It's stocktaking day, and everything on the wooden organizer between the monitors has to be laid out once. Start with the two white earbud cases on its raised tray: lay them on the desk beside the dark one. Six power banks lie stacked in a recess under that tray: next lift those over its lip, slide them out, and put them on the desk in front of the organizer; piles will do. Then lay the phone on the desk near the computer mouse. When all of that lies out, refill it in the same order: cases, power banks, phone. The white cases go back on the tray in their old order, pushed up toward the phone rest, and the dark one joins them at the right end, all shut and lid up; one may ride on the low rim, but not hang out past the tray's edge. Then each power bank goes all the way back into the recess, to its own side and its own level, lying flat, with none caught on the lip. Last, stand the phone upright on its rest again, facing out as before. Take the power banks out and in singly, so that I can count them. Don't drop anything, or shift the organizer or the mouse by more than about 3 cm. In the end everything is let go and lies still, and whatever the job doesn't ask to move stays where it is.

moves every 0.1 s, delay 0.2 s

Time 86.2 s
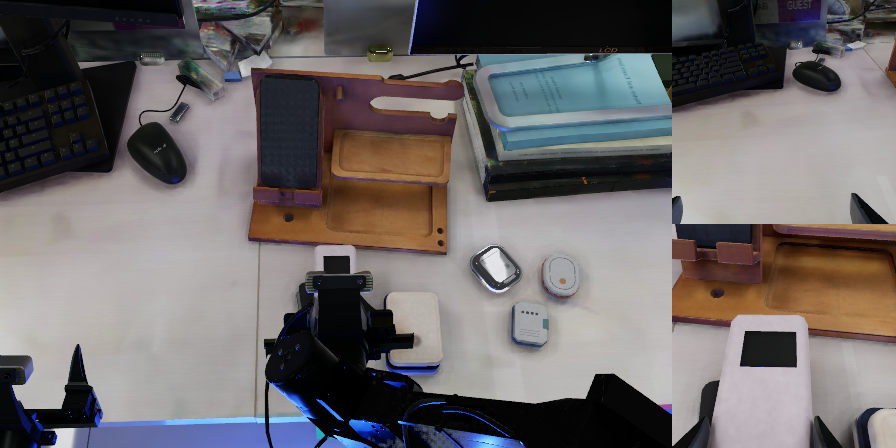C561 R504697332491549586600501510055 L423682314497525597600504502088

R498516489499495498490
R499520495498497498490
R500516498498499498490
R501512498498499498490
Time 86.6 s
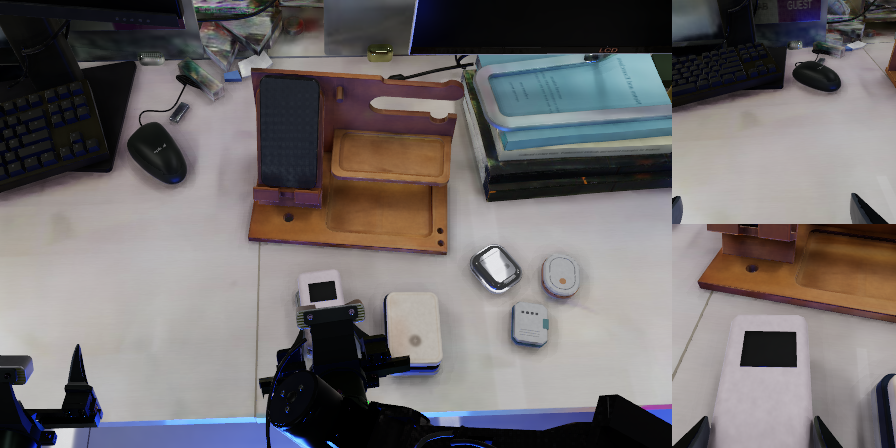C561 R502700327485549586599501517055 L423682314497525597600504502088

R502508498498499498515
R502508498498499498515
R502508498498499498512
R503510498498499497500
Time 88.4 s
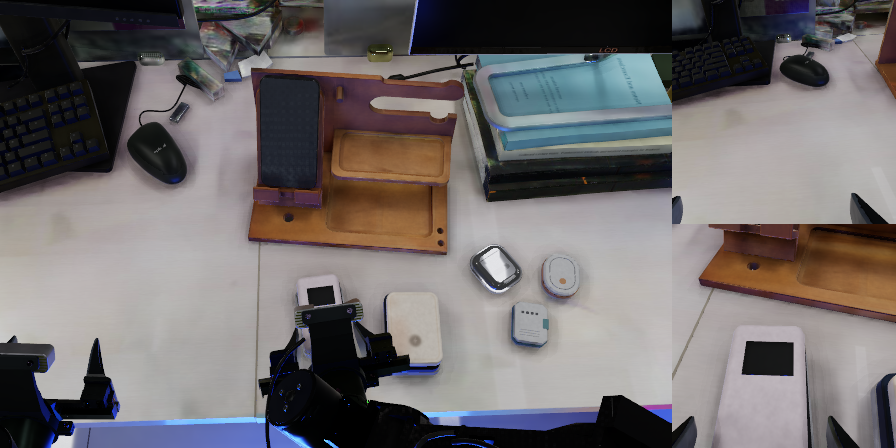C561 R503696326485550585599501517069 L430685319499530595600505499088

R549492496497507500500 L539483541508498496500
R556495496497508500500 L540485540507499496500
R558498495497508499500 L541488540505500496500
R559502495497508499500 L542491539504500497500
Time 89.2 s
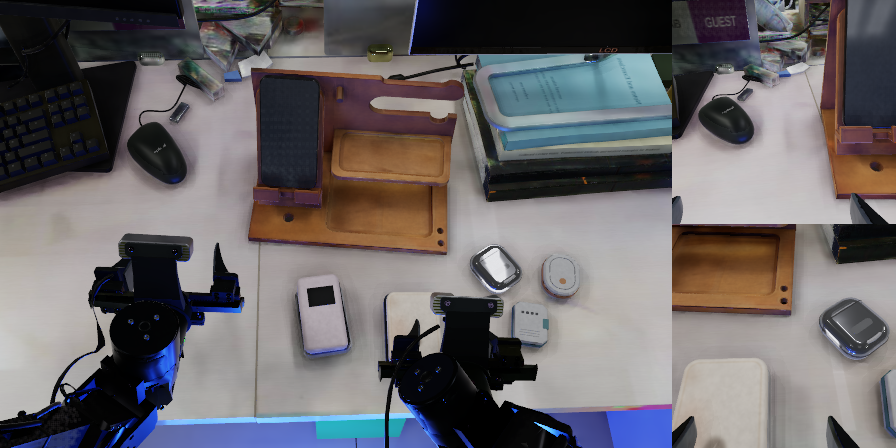C561 R541693325501554584600503497067 L461682349503525597600503496088

R550516495497505499500 L542497537501501499500
R537513497498503500500 L539500535
R524509499499502500500 L537500534500501499500
R510504500 L528500526
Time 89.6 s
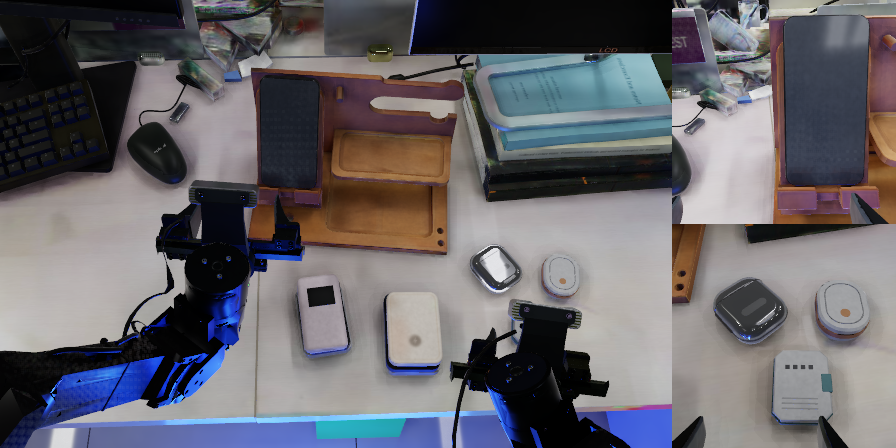C561 R564699323511558581599501486059 L480681366507522597600501493088

R502500501 L520500518
L510500508
L502500502
hold
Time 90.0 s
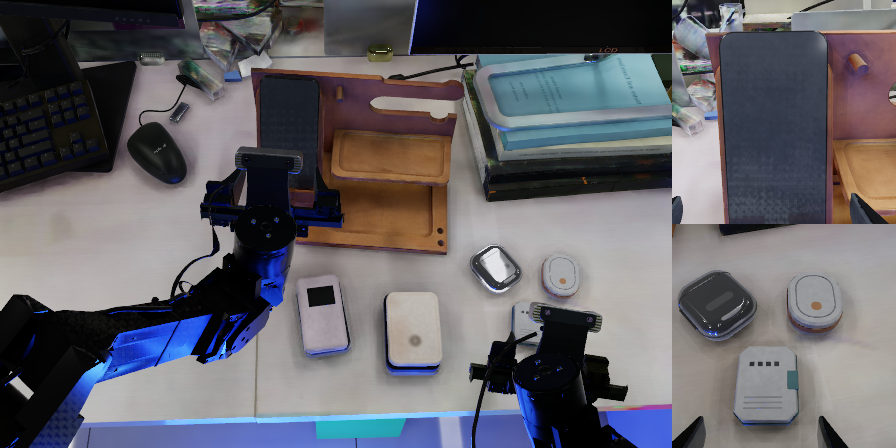C561 R567700323512558581599501485059 L489681374508522597600500492088

hold
hold
hold
hold
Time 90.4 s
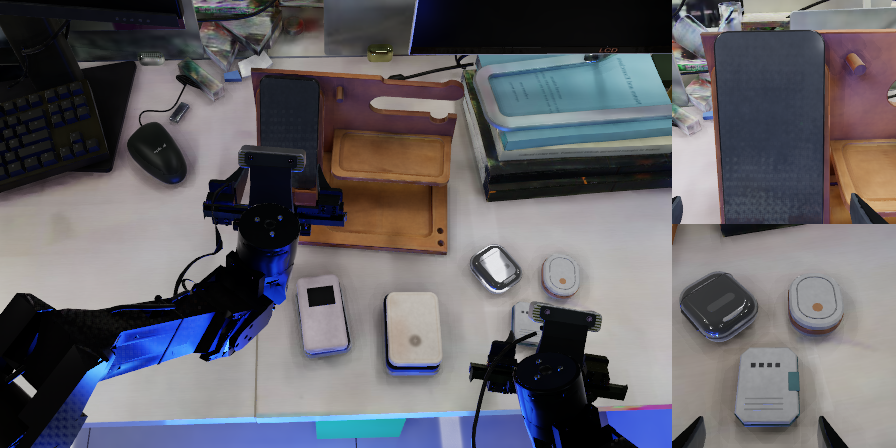C561 R567700323511558581599501485059 L489681374508523597600500492088

hold
L502501512
L504503523501501500500
L504506525
L502506524500502500500
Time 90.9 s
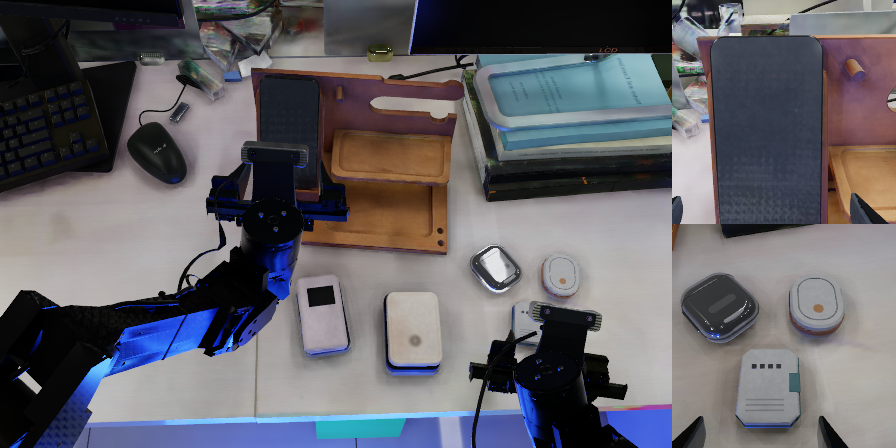C561 R566700323511558581599501486059 L490681378507522597600500493088

L503503519
L504503516
L502503510
L501502505
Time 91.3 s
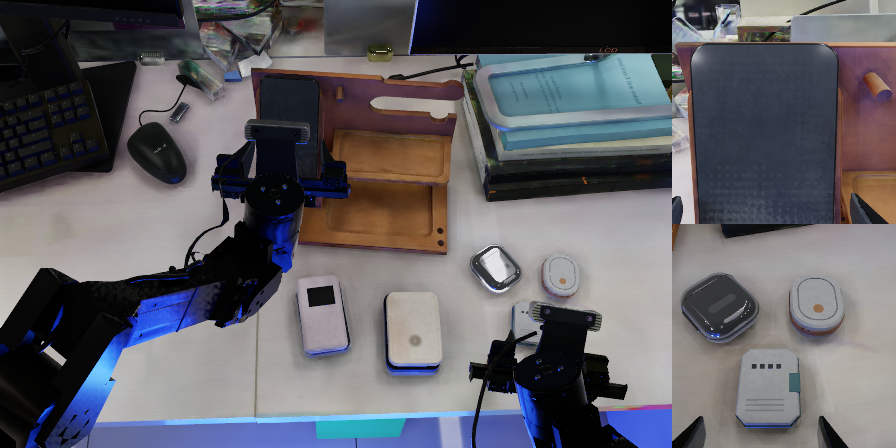C561 R566700323511558581599501486059 L490683386508521597600499492088

L501501502500502501469
L501501501500502501469
L501501500500501501481
L501501500500501501481
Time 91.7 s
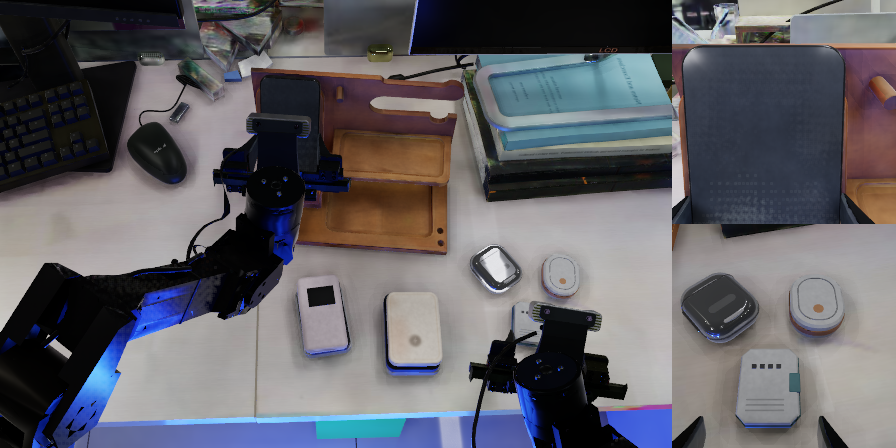C561 R566700323511558581599501486059 L490683388508522597600499492077

L501501500500501501481
L500492501
L500484501
L499481501500500500490
L498477501501499499490
L498478502503498498490
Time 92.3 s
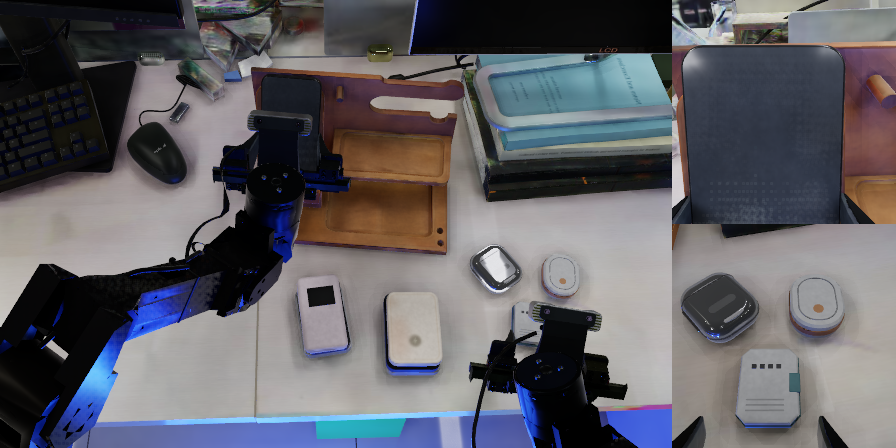C561 R566700323511558581599501486059 L491682387509525596600501491077

L499480502504498498490
L499483502504498497490
L498483502504498497490
L498483502504498497490
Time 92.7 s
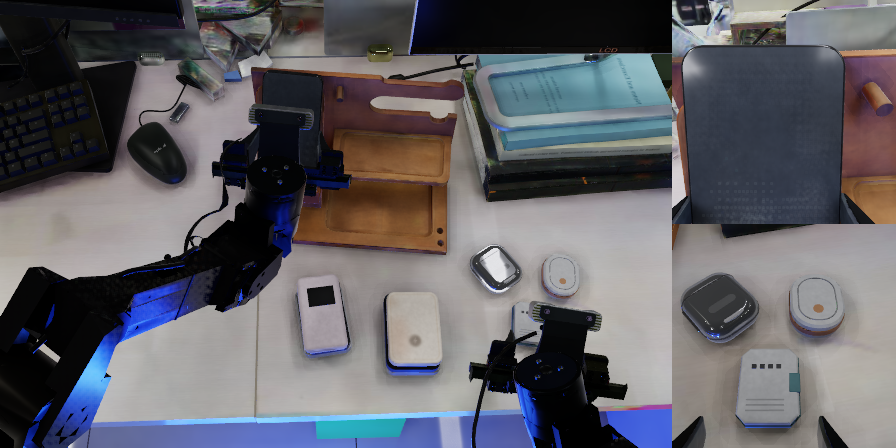C561 R566700323511558581599501486059 L491681387509526596599502490077

L498483502504498497490
L499486501504499497490
L499490501503499498490
L500496500
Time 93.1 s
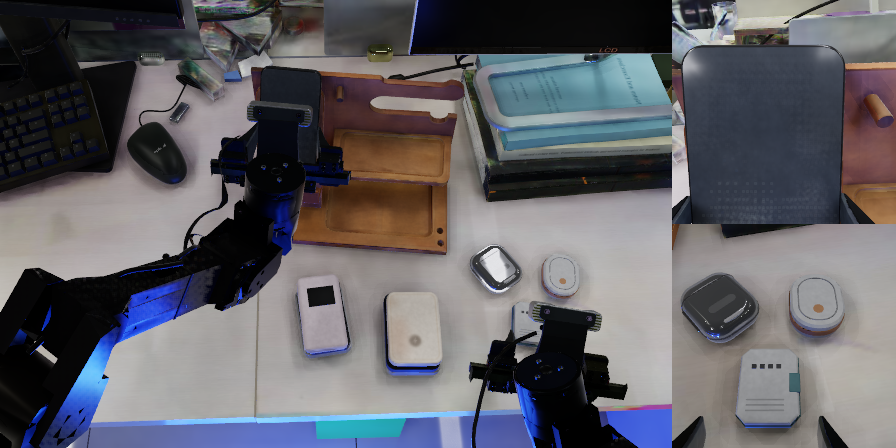C561 R566700323511558581599501486059 L490678388508523597600501491077

hold
hold
hold
L498491492
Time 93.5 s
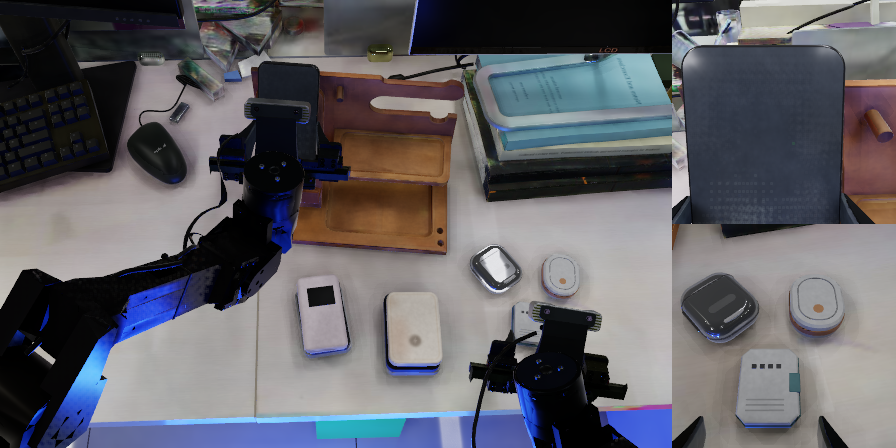C561 R566700323511558581599501486059 L490677388508522597600501492077

L496484485499500500490
L489488482494500500490
L485500481489502501490
L473522482480503503490
L462534483473503505490
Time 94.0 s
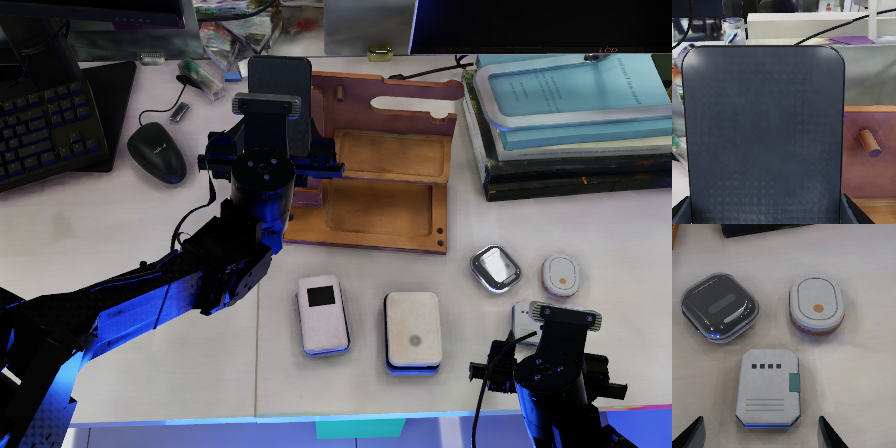C561 R566700323511558581599501486059 L487670382508525596600499492077

L452540482469503506490
L451542479467503506490
L451543476465504507490
L451543474464505507490
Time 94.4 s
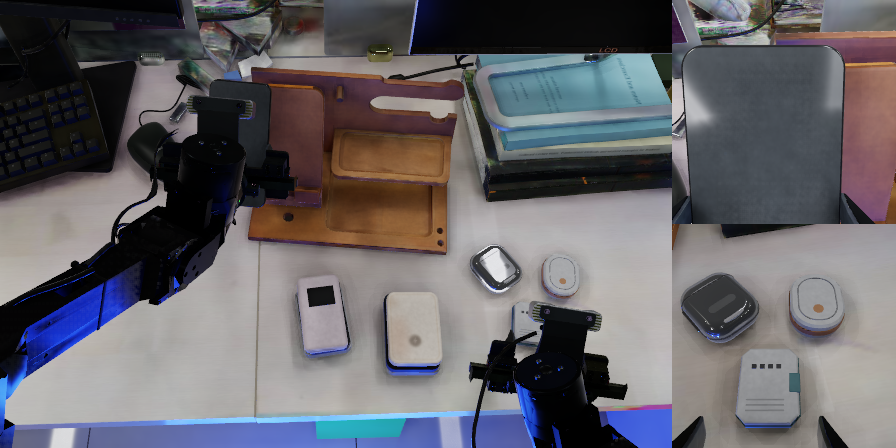C561 R566700323511558581599501486059 L470680377509556582599500489077

L451541472465506507490
L451541470464506506490
L456541469465506505490
L459538468466505504490
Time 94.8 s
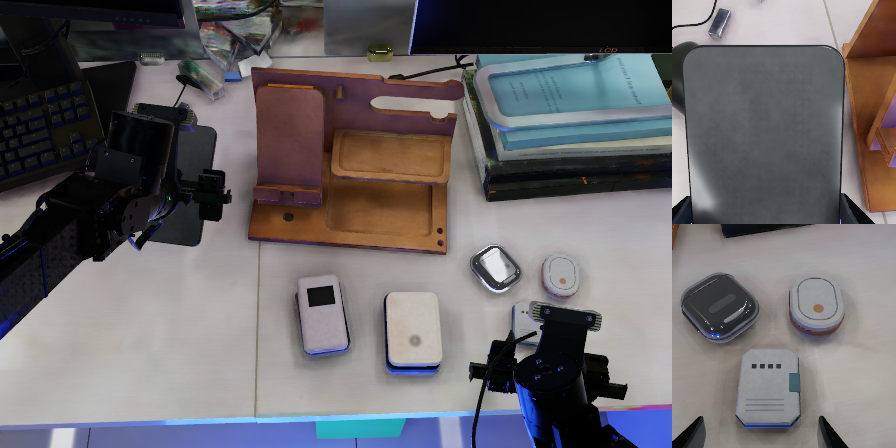C561 R566700323511558581599501486059 L450691369506584553599501486077

L473535474475504503490
L484535479482504501490
L495533485489503500490
L501532488492502499490
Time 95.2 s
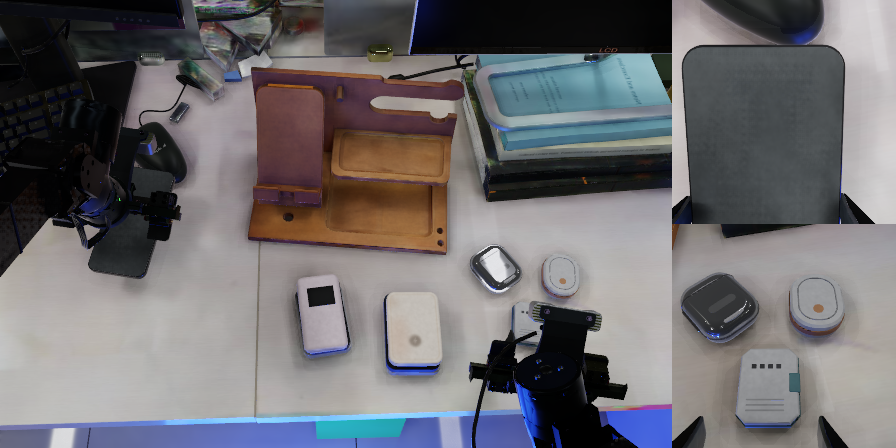C561 R566700323511558581599501486059 L437702363503596527599501484077

L503528490494502499490
L503525490495502499490
L502517490495501499490
L502512490495501499490
